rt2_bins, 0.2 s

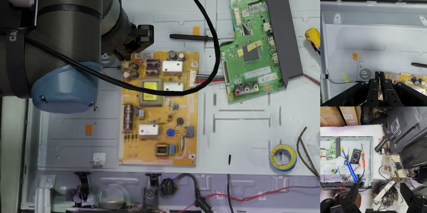R 371 -364 433, 45 -2 -89, 1 -100 2, 88. L 614 201 79, 0 0 -100, 5 -100 0, 6. Camera 317 -42 995, 22 19 -96, 4 -98 -18

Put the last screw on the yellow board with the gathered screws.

0 128 128 128 128 128 128 0 127 128 131 128 128 128 255
